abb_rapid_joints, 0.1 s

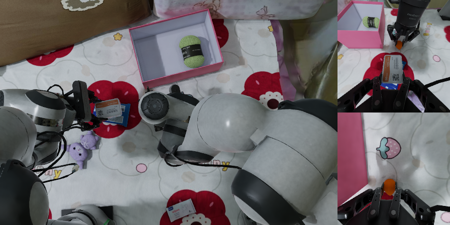R joints 46 22 -3 -139 -26 170 148, 371 60 13, 19 3 -98, -97 -18 -19, 36. L joints -11 2 16 -156 -67 140 147, 378 232 60, 9 -59 -80, -99 -12 -3, 59. Camera 113 26 1111, 22 -2 -97, -7 -100 0
T_ROB_R: MoveAbsJ [45.8,21.5,-2.6,-139.3,-26.2,169.5,148.3], vmax, fine, tool0;
T_ROB_R: g_MoveTo 35.6;
T_ROB_L: MoveAbsJ [-11.3,1.8,15.6,-156.3,-66.9,140.0,147.0], vmax, fine, tool0;
T_ROB_L: g_MoveTo 58.6;

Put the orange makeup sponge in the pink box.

T_ROB_R: MoveAbsJ [43.7,14.4,0.4,-141.6,-21.5,164.6,143.9], vmax, fine, tool0;
T_ROB_R: g_MoveTo 1.5;
T_ROB_L: MoveAbsJ [-11.7,6.8,14.7,-154.0,-70.3,141.2,150.0], vmax, fine, tool0;
T_ROB_L: g_MoveTo 38.1;
